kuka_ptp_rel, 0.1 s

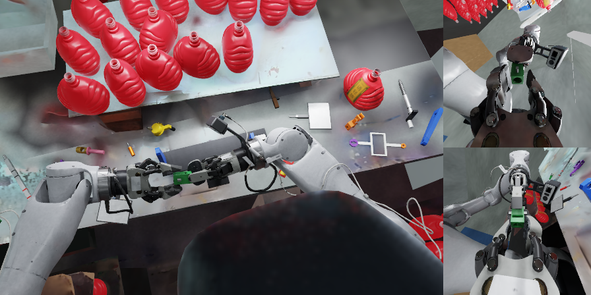R joints -58 -70 55 -75 17 -32 66, 377 51 223, -9 100 4, 49 8 -87, 26. L joints 44 -47 -34 -76 -72 43 -65, 381 84 228, -15 -98 -16, 86 -20 47, 35. Camera 163 35 1042, 31 -8 -95, -26 -97 0

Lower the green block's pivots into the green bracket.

R: PTP_REL {A1 -0.01, A2 -0.01, A3 -0.05, A4 0.00, A5 -0.02, A6 0.01, A7 0.00}
R: GRIP(0.0)
L: GRIP(38.5)
